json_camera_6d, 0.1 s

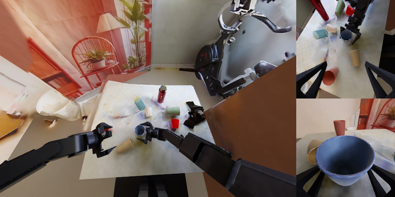R -60 242 684, -95 -4 31, 19 -85 49, 98. L -192 206 497, 53 16 83, 33 87 -37, 99. Base. Camera 760, 0 -50 -87
{"right": {"position": [-0.060, 0.242, 0.684], "rotation": [-0.248, -0.524, -0.815, 0.192, -0.851, 0.489], "gripper": 0.098}, "left": {"position": [-0.192, 0.206, 0.497], "rotation": [0.782, -0.472, -0.407, 0.331, 0.868, -0.371], "gripper": 0.099}, "base": [0.000, 0.000, 0.000]}

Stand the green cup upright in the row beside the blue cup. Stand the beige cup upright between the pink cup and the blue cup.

{"right": {"position": [-0.035, 0.243, 0.674], "rotation": [-0.260, -0.536, -0.803, 0.192, -0.844, 0.501], "gripper": 0.100}, "left": {"position": [-0.188, 0.228, 0.510], "rotation": [0.834, -0.472, -0.286, 0.354, 0.855, -0.380], "gripper": 0.091}, "base": [0.000, 0.000, 0.001]}
